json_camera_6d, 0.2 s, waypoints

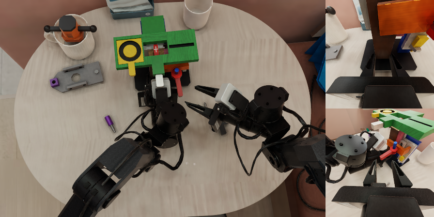R 80 -26 819, -84 -36 41, 47 -85 22, 35. L -15 -85 931, -12 -86 49, 99 -11 6, 36. Camera 910, 0 -26 -97
{"right": {"position": [0.080, -0.026, 0.819], "rotation": [-0.275, -0.378, -0.884, 0.473, -0.854, 0.218], "gripper": 0.035}, "left": {"position": [-0.015, -0.085, 0.931], "rotation": [-0.003, -0.496, -0.868, 0.993, -0.106, 0.057], "gripper": 0.036}}

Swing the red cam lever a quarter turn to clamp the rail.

{"right": {"position": [0.080, -0.026, 0.819], "rotation": [-0.274, -0.379, -0.884, 0.473, -0.853, 0.219], "gripper": 0.036}, "left": {"position": [-0.013, -0.087, 0.922], "rotation": [-0.010, -0.488, -0.873, 0.993, -0.105, 0.047], "gripper": 0.000}}
